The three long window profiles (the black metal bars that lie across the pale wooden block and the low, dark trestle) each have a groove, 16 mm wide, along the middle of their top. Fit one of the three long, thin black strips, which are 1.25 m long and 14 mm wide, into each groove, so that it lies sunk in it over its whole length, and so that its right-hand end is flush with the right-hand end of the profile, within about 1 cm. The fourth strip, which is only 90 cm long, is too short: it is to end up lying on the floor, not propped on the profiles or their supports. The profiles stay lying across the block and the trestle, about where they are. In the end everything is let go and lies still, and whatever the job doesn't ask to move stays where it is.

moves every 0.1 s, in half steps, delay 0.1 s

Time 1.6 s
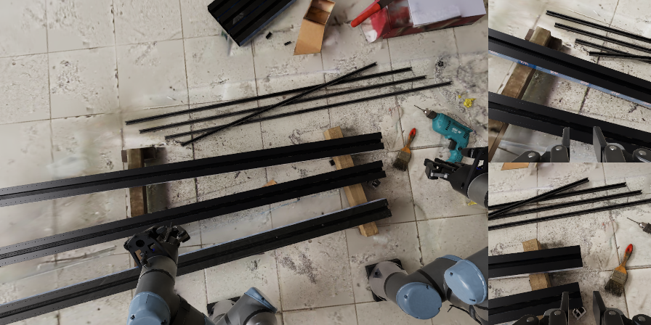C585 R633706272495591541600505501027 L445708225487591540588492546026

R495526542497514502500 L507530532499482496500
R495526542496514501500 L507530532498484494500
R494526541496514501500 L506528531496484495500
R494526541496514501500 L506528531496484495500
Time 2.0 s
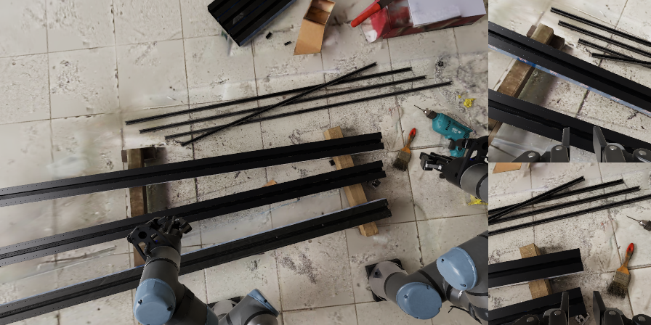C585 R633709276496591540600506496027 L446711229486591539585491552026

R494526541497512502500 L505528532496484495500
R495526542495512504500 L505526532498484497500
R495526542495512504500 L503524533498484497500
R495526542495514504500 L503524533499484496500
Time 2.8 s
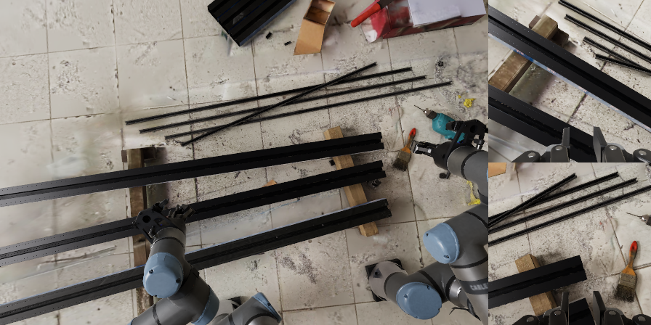C585 R631716285499593537599507485027 L447718236485593534577489563026

R494526541497514502500 L505526532498484497500
R495526542497514502500 L505524532498484497500
R495526542497514502500 L506524533498484497500
R495526542497512502500 L504526535499482496500
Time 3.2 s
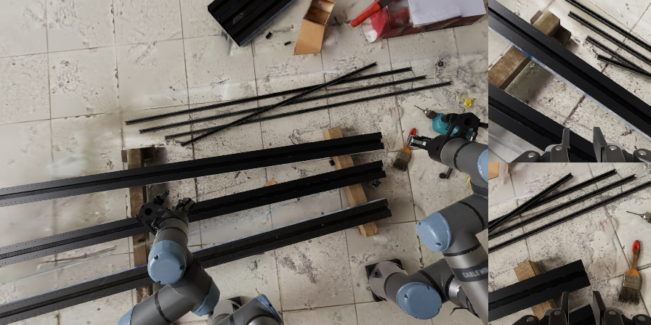C585 R630720291500594535597508479027 L448722240484594532572489568026

R495526542494512502500 L504526535498482494500
R495526542494512502500 L504526535498482494500
R494526541494514502500 L505524532496484495500
R494526541497514502500 L505524532498484497500
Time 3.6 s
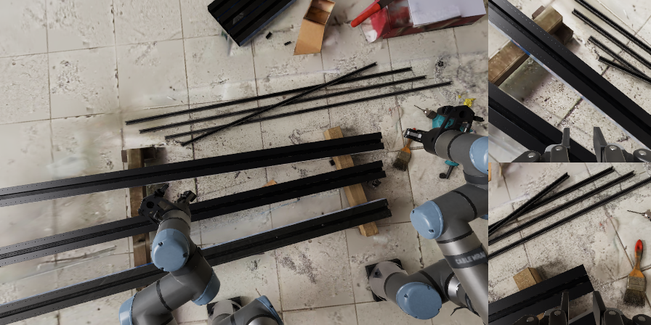C585 R630723295501594533596508475027 L449724244484594530567488573026

R494526541497514502500 L505524532498484497500
R495526542497514502500 L505526532498484497500
R495526542497514502500 L506526533498484497500
R495526542495514504500 L504526535499484496500
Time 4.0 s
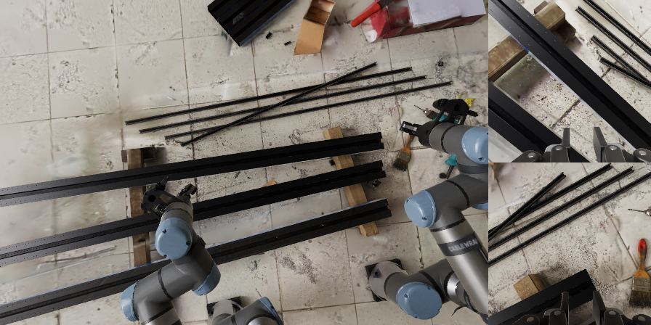C585 R629727300502595531594509468027 L449728248484595527561488578026

R495526542495514504500 L504526535498484494500
R495528542495514504500 L504526535498484494500
R495526542497512502500 L505526532496484495500
R495526542497512502500 L505526532498484497500
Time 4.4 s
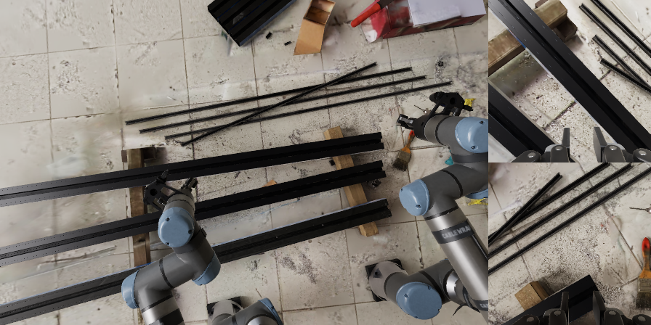C585 R628730304502596529593509463027 L450731251484595526556487582026

R495526542497512502500 L505526532498484497500
R495526542496512501500 L506526533498484497500
R495528542494514502500 L504526535499484496500
R495528542494514502500 L504526535499482496500
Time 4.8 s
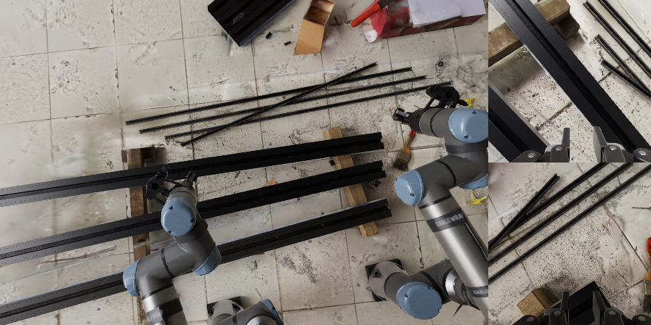C585 R627733310503596528590509458027 L451735256484596523550488586026

R494528541494514502500 L504526535498482494500
R494528541495514504500 L506526533496482495500
R494528541497514502500 L505526532496484495500
R494528541497514502500 L505526532496484495500
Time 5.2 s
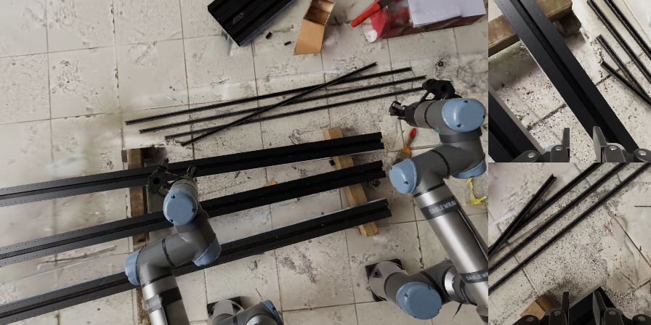C585 R627737314503597525588509453027 L451738260485597521543487589026

R494528541497514502500 L505526532498484497500
R495526542497512502500 L505526532498484497500
R495526542497512502500 L506526533498484497500
R495528542495512504500 L506526533499484496500
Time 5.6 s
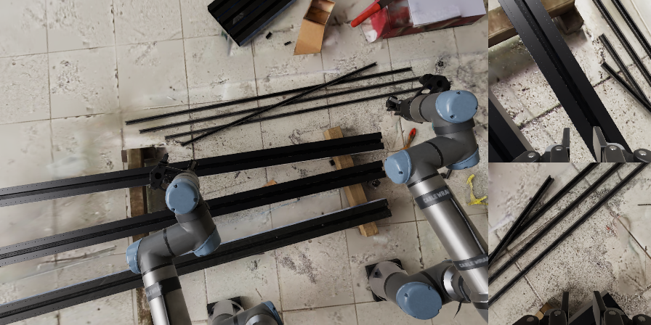C585 R626740319504597523585509448027 L452741263485597519537488592026

R495528542494514502500 L506526533498484494500
R494528541494514502500 L506526533498484494500
R495528539494514502500 L506526533496484495500
R495528539496514501500 L506526533496484495500
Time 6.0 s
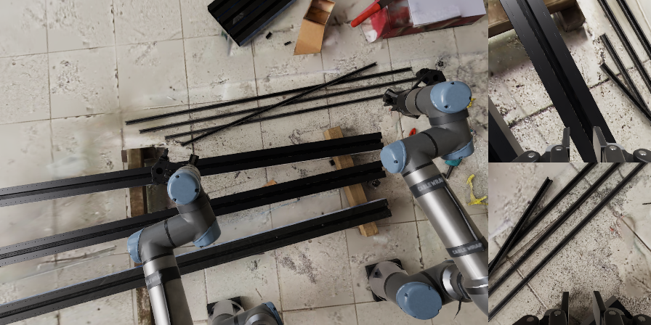C585 R625743324504598521582509443027 L453744267486598517531488594026

R495528539497514502500 L506526533498484497500
R494528541497514502500 L505528532498484497500
R494528541495514504500 L505528532498484497500
R495528542495512504500 L506528533496484495500
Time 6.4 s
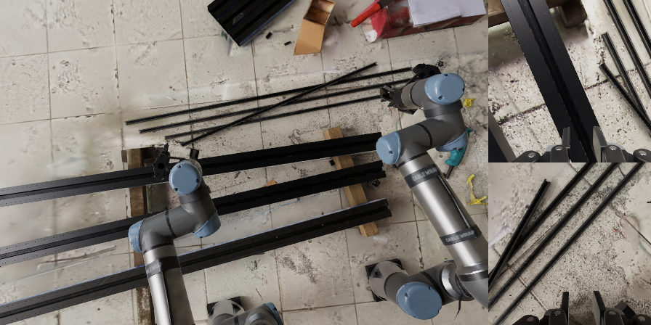C585 R625746328504598519579509439027 L453747270486598515525489596026

R495528542494512502500 L506528533498484494500
R495528542494512502500 L506528533498482494500
R495528539496512501500 L506526533498484494500
R495528539496514501500 L506526533498484497500
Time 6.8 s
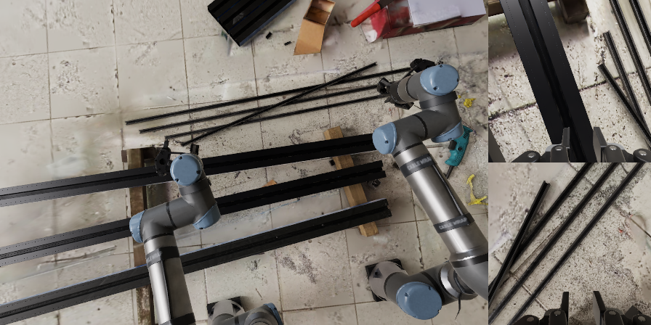C585 R624750333504599517575508435027 L454751275488598513517489598026

R495528539497514502500 L506526533498484497500
R494528541495514504500 L506526533498484497500
R494528541495514504500 L505528532496484495500
R495528542495514504500 L505528532496484495500
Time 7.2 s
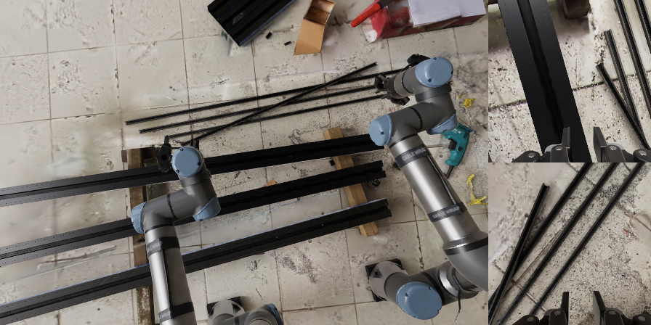C585 R623753338504599515571507430027 L455754279488599511510490599026

R495530542494514502500 L506528533496484495500
R495530542496514501500 L506528533498482494500
R495528539496512501500 L507526532498484494500
R495528539496512501500 L507526532499484496500
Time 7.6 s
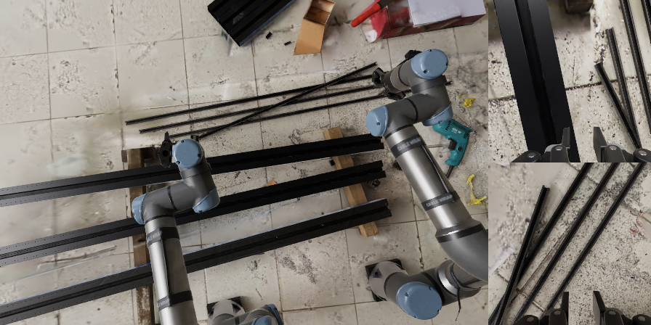C585 R622756342504599513568507427027 L455757282490599509504491600026

R495530539497512502500 L506528531498484497500
R495530539495514504500 L506528531498484497500
R495530539495514504500 L505530532496484495500
R495530539495514504500 L505530532496484495500
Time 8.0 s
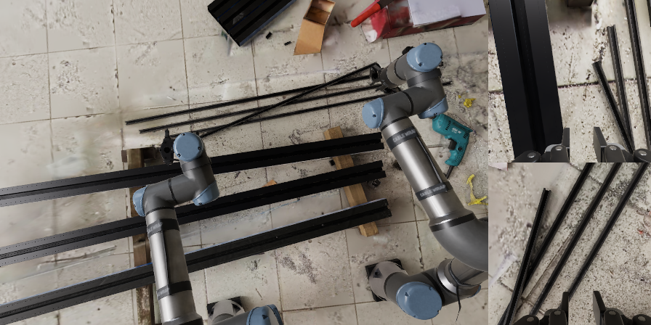C585 R621760347504599511563506423027 L456761286491599507497492600026

R495532539494514502500 L506530533498484494500
R496526531496510501500 L505524526499488496500
R496526531496510501500 L505526526499488496500
R496528531497510502500 L504526525498488497500
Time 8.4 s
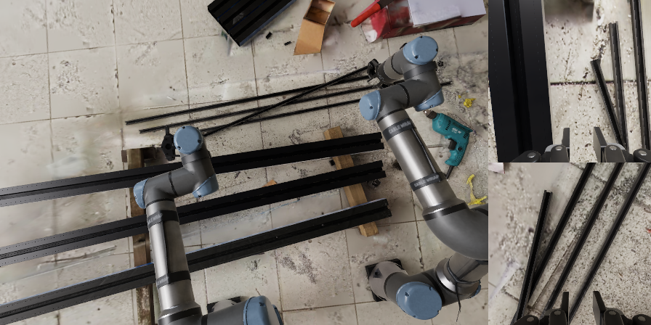C585 R621764352503600508559505420027 L457764289493600506490493599026

R496530534497510502500 L505530526498486497500
R496534534497510502500 L507532528498486497500
R496534534497512502500 L507534528498486497500
R497536535496512501500 L505534529498486497500
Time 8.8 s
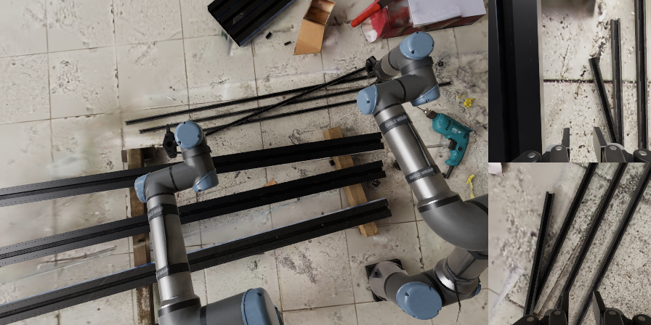C585 R620767355503600507556504417027 L457768293494600505485494599026

R496534534496512501500 L505532526498486497500
R496534534496510501500 L505532526498486497500
R495536532497510502500 L505534526499486496500
R496536531497510502500 L505536526498488494500
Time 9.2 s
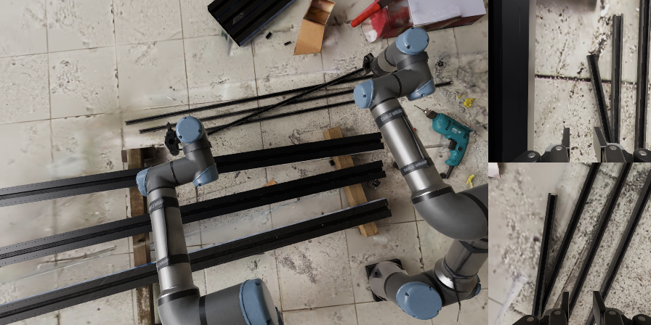C585 R620771359503600505552503415027 L458771295495600503480495598026

R497538532497510502500 L505536526498488494500
R497538532497510502500 L505536526498488497500
R496536531497510502500 L505536526498488497500
R498536530496510501500 L504534525498488497500
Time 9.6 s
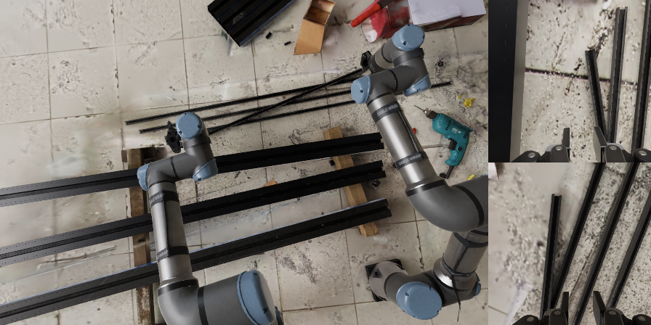C585 R619776363502600504549503413027 L458776299496600502474497597026

R497532525496510501500 L504530522498488497500
R498530524496508501500 L503528520498490497500
R497526522498508501500 L504526518498492497500
R498524520498506501500 L504524518499492498500
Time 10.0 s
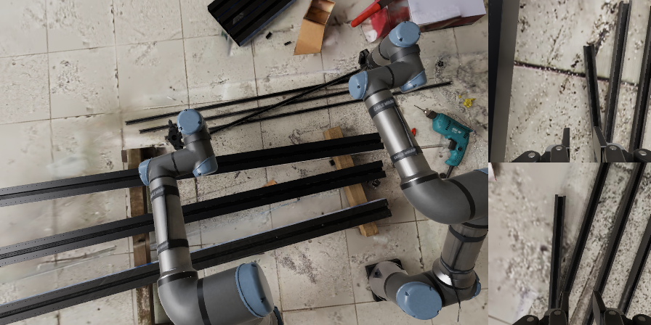C585 R618779366501600502545501411027 L459779301498600501470498595027

R499522518498506501500 L504522515499492498500
R498520517498506501500 L503520513499494498500
R500518516 L503518513500494497500
R498518514 L501516512
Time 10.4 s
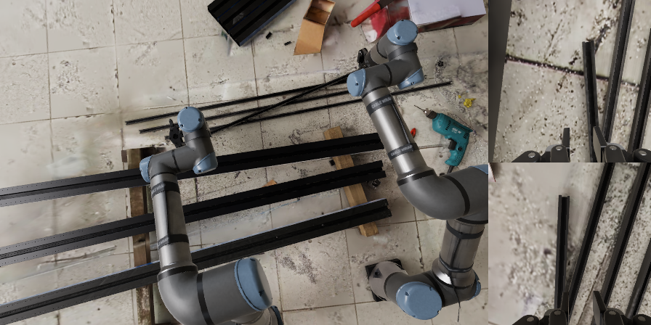C585 R618782368501600502543501410027 L459782303498600501467499594027

R500516513498504501500 L503514510500496497500
R499514511 L501512512
R500512510 L500512510500496500500
R500512510498504501500 L502510509
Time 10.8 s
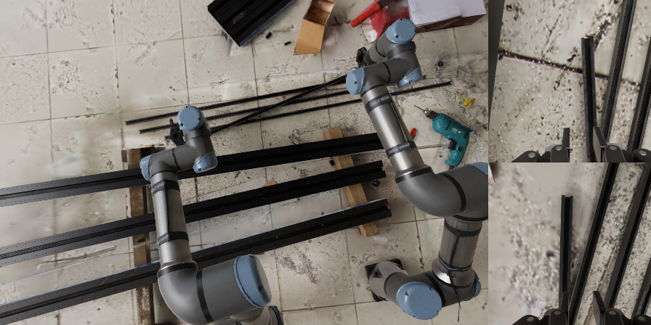C585 R618783369500600501542501409027 L460783304499600501466499594027

R501510507 L501510507500496500500
R501510507 L501508507
R501510507 L501508507
R501508507 L501508507499496498500
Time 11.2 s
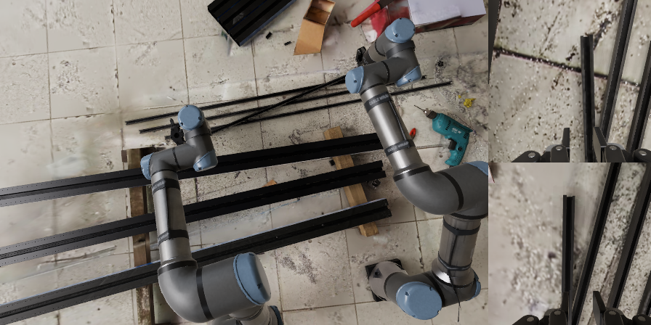C585 R618784370500600501541501409027 L460785304499600500464499593027

R501508507500502500500 L501506507
R501508507 L502506506
R499508506500504500500 L501506504
R499508506 L501508504
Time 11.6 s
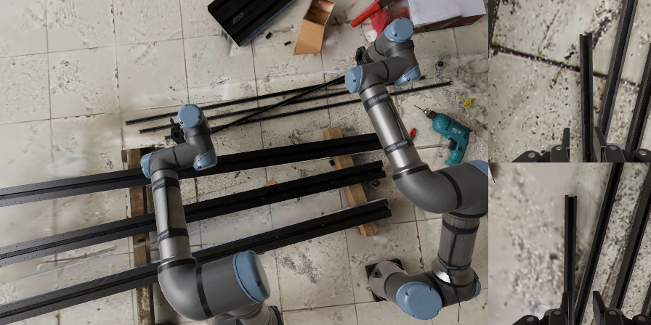C585 R618785371500600501541501409027 L460785305500600500463500593027

R501508504 L501508504
R501508504 L501508504500498500500
R502508506 L502508506
R502506506497502500500 L502506506
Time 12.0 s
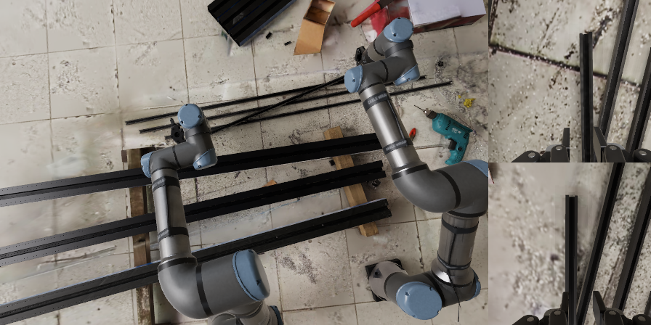C585 R617786371500600501540500408027 L460786305500600500463500593027

R501506504 L501504504
R501504504 L501502504
hold
hold
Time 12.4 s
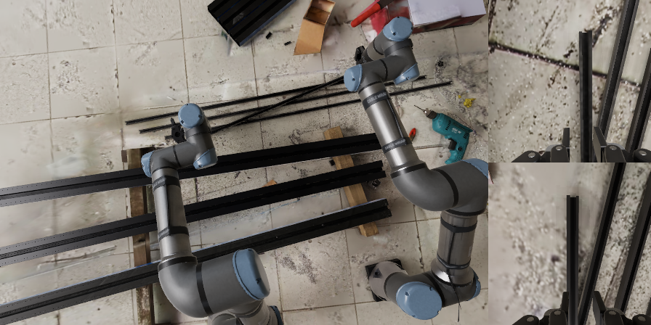C585 R617787372500600500539500408027 L460787306500600500462500593027

hold
hold
hold
hold
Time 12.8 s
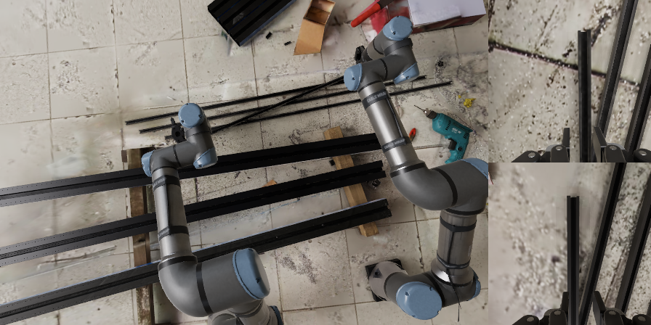C585 R618787372500600499539499408027 L460787306500600500462500593027

hold
R500506503 L498504501
R499510506 L498508504500498500500
R500514510 L498512507
R500514513 L497512510
R499512511 L499510508
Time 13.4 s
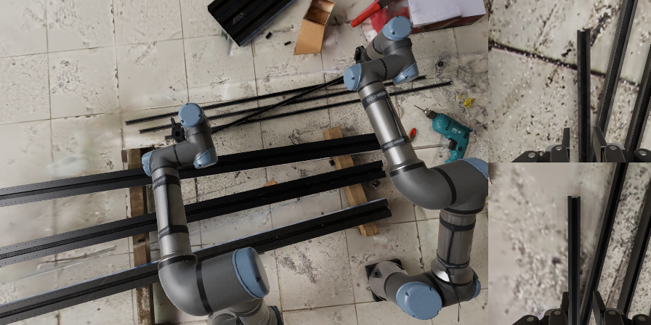C585 R618788373500600499539499408027 L460788307500600500462500592027

R499512508 L499510506
R499514506 L500512503
R500514503 L500514503
R500514503 L500514503
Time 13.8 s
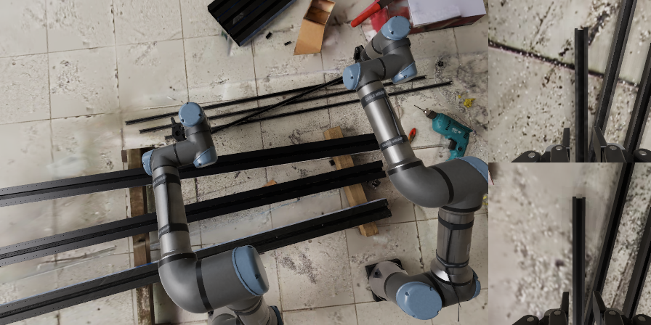C585 R618790374500600499539499408027 L460789308500600500461500592027

R500514503 L500514500
R500512503 L500512500
R498512501 L500512500
R498510501 L500510500
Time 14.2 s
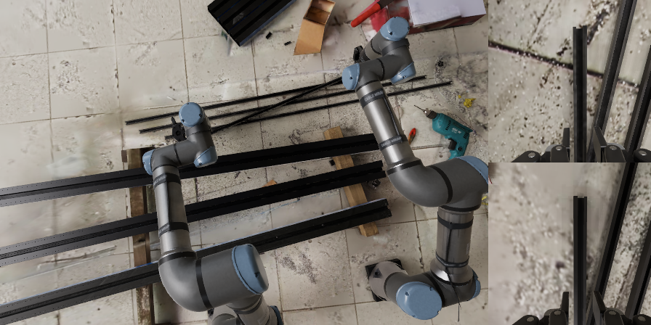C585 R618791374500600499539499408027 L460790308500600500461500592027

R500510500 L502512499
R500510500 L502510499
R500510500 L500510497
R500510500 L500510497
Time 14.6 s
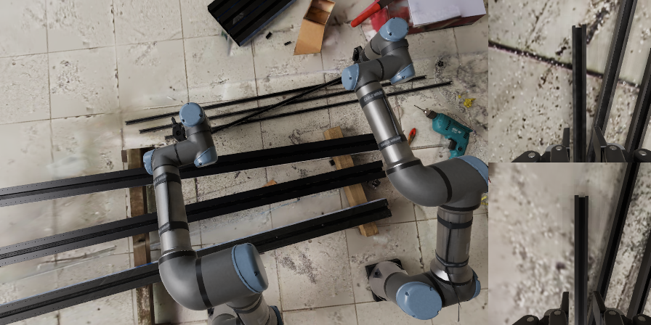C585 R618792374500600499539499408027 L460791308500600500461500592027

R500510500 L500512497
R499510498 L500512497
R499510498 L500512497
R499510498 L500512497
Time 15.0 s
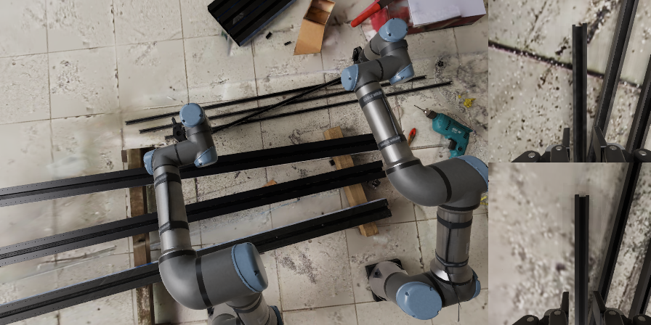C585 R618793374500600499539499408027 L460792308500600500461500592027

R499510498 L500510497
R500510500 L500510497
R500508500 L500508497
R500506500 L500508497
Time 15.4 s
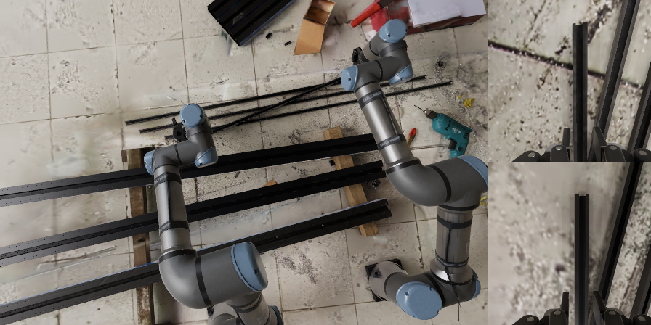C585 R618794374500600499539499408027 L460793308500600500461500592027

R500504500500500500473 L500506497499500498473
R500502500500500500473 L500504497499500498473
R499502498500500500473 L500504497499500498473
hold
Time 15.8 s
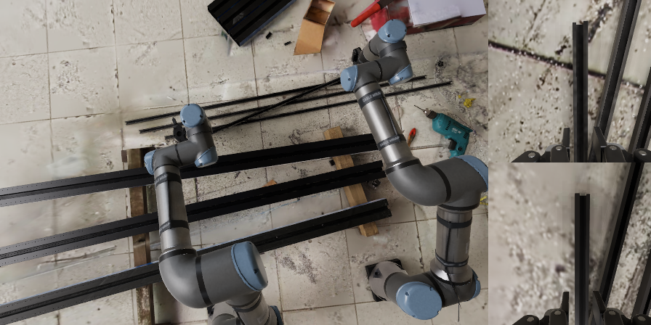C585 R618795374500600499539499408020 L460794308500600500461500592022

R499500498500500500487 L499502498500500500481
R499500498500500500487 L499500498500500500486
R499500498500500500487 L499500498500500500486
L499500498500500500486
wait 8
R500488500 L498488501
R500476500 L498478504
R500468500 L495468509
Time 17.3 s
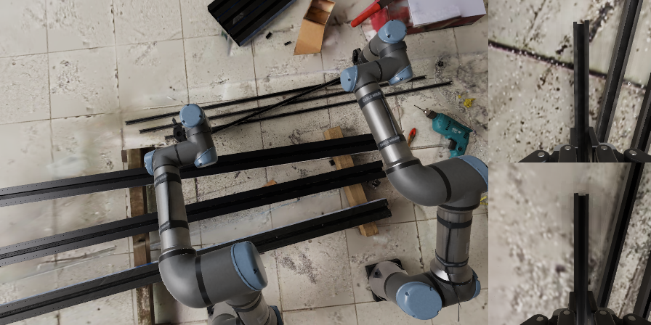C585 R618795374500600500539500408014 L460794308501600500462500592014

R500460503 L494460518501502502490
R499458506503504500490 L489458529501504502490
R499460506 L489462534
R501468507503506500490 L486468541501506502490
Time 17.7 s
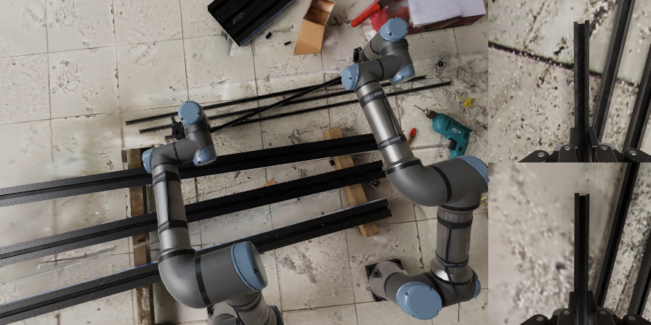C585 R617792374500600499538499408014 L459790309501600500462501593014

R501474507500506500490 L486480544500506500490
R499478508500508500490 L484484545500508500490
R499482508500508500490 L486490547500508500490
R499492506500508500490 L484494548500508500490
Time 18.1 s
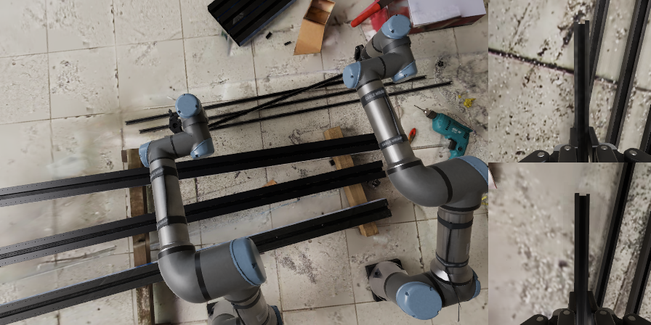C585 R617789375500600500536500407014 L457788314500600500465500593014

R499494506500508500490 L484496548500508500490
R501496507500508500490 L485498549501508502490
R501496507500508500490 L485498549501506502490
R499498508500508500490 L485498549501506502490
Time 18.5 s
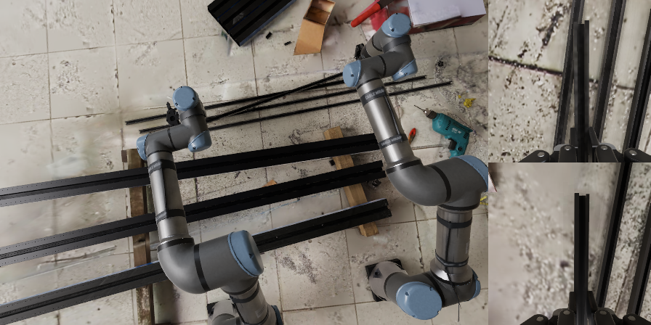C585 R617788376500600500533500405014 L455787320500600500468501595014

R499498506500508500490 L485498549500506500490
R501498507500508500490 L485498549500508500490
R499498506 L490498539500506500490
R499498506 L490500539500506500490
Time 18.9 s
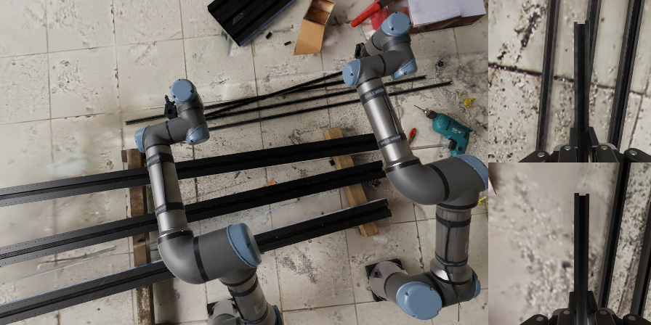C585 R617788377500600499530500404014 L453787326500600499471501596014

R499498506500506500490 L490500539500506500490
R499500506500506500490 L488500543500506500490
R499500506500508500490 L487500545501508502490
R498500507500508500490 L487500548501508502490
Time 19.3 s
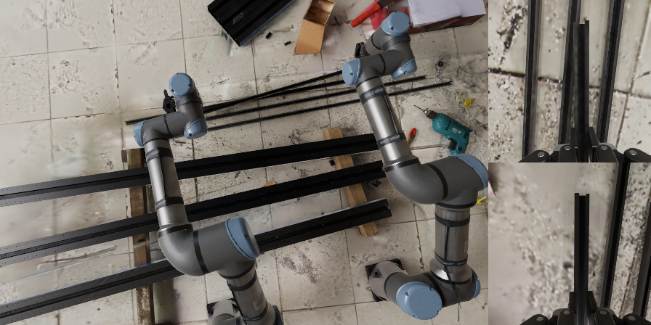C585 R617788377500600499528499404014 L452788330500600499473501596014

R498500507500508500490 L485500549501508502490
R498500507502508499490 L487500551500508500490
R499498506 L491500540
R498500504 L490502539
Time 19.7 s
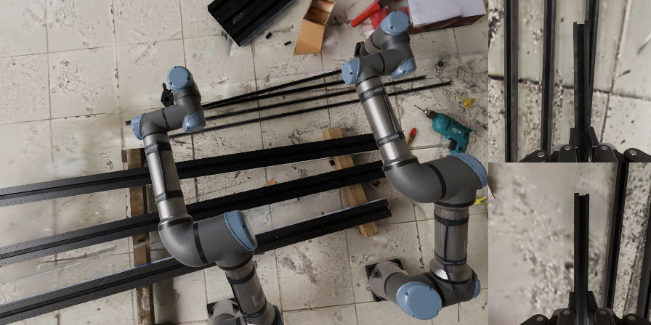C585 R617789378500600499524499403014 L450788336500600499476501597014

R499502506502504499490 L490504536500504500490
R498504504 L492504532
R498508504500504500490 L492506529501504502490
R498508504 L492508529
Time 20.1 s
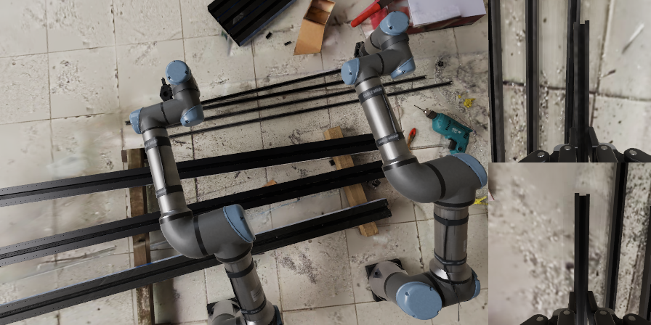C585 R616789378500600500523500403014 L449789340500600499478501597014

R498510504500504500490 L494510528501504502490
R498508504 L494508522
R498510504 L495510519
R498512504500504500490 L495512516
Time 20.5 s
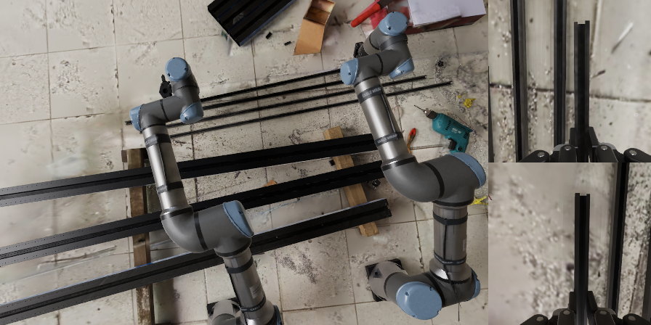C585 R616791378500600500522500402014 L449790343500600499479501598014

R498512504 L497514515500502500490
R500512503 L497514515
R500512503 L497512512
R500512503 L499512511
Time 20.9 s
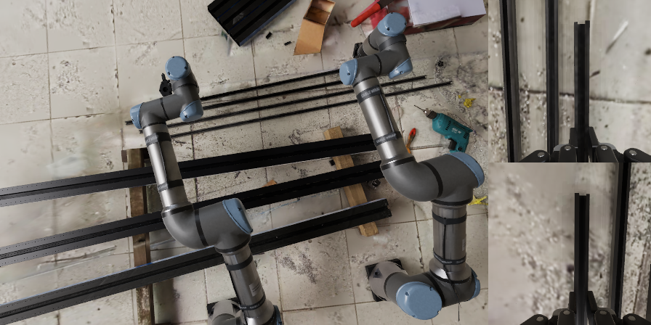C585 R616793379500600499520499402014 L448792344500600499480501598014

R500512503 L499512508501502502490
R498512501 L498510507
R500512500 L499510506
R500510500 L499508506
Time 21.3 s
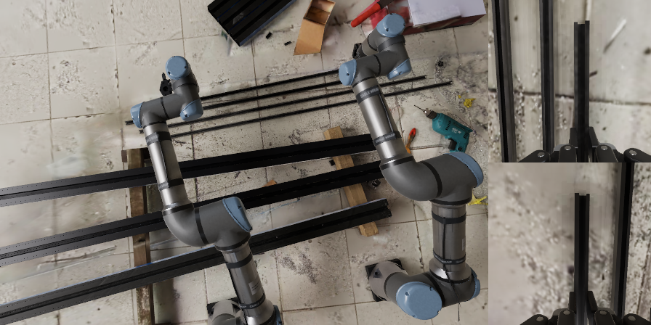C585 R616794379500600500520500402014 L448793345500600499480501598014

R500510500 L499508506
R500508500 L498508504
R500508500 L498508504
R498506501 L499506506
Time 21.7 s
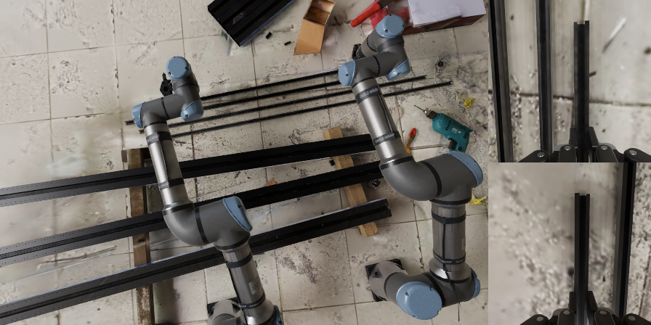C585 R616795379500600499520500402014 L448795346500600499481501598014

R500506500 L498506504
R500506500 L498504504
R500506500 L500504503
R500506500 L500504503
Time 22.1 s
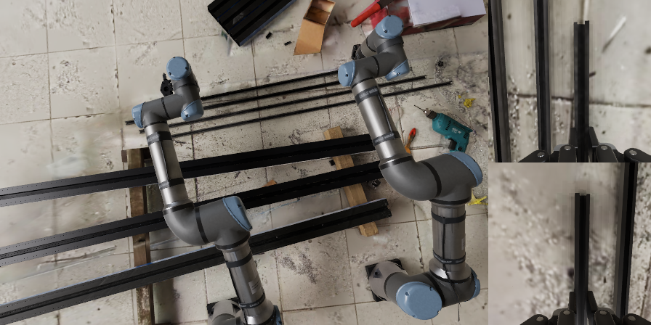C585 R616796379500600500520500402014 L448796346500600499481501598014

R500508500 L500506503
R500508500 L500506503
R500508500 L500508503
R500506500 L500506503
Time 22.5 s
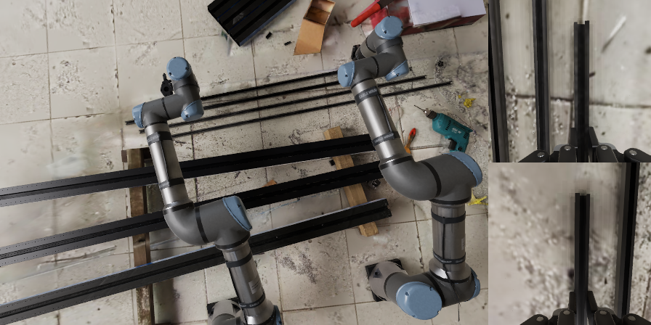C585 R616797379500600500520500402014 L448796346500600500481500598014

R500504500 L500504503
hold
hold
hold
R500500500500502500514 L500500500500500500514
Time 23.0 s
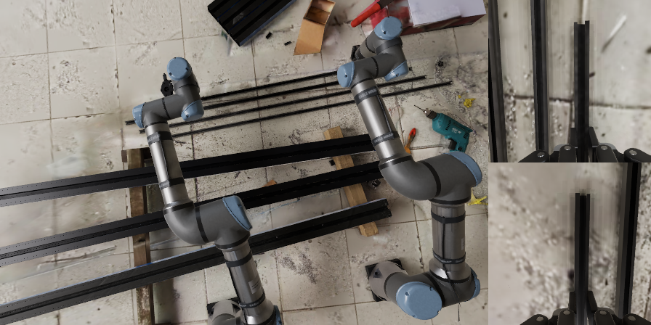C585 R616798379500600500520500402014 L448797346500600500481500598014

R500500500500502500513 L500500500500500500513
R500500500500502500513 L500500500500500500513
R500500500500500500513 L500500500500500500513
R498500501500500500505 L502500499502500499513
